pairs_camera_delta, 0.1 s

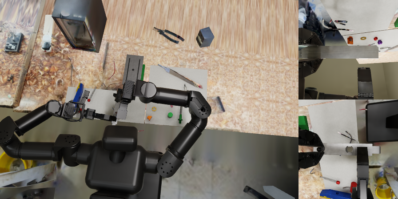R -167 5 1313, -28 16 95, -94 -23 -24, 11. L -204 114 1336, 94 23 24, 28 -16 -95, 26. Camera 1445, 0 -28 -96

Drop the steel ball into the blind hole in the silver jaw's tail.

R: position x=-2 y=+0 z=+3 rotation rx=-0.2 ry=+0.0 rz=+0.0 grip=-11 | L: position x=+1 y=+1 z=-1 rotation rx=-0.2 ry=+0.2 rz=+0.1 grip=-26
